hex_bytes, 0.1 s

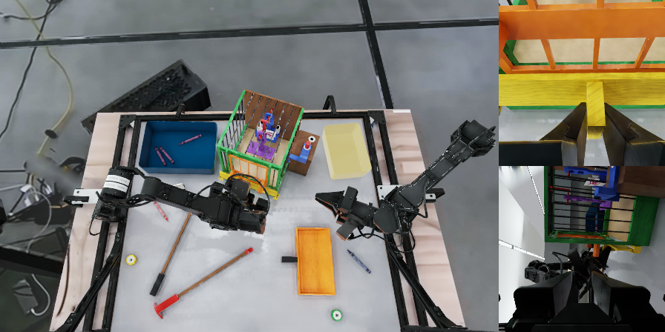R 186 835 268, -90 15 42, 17 98 1, 26. L -23 959 334, 28 64 72, 93 0 -36, 10. Camera 1026, -1 92 40, 100 1 0

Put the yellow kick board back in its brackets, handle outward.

800800800800800800AB97FB7FD806800800800FFF
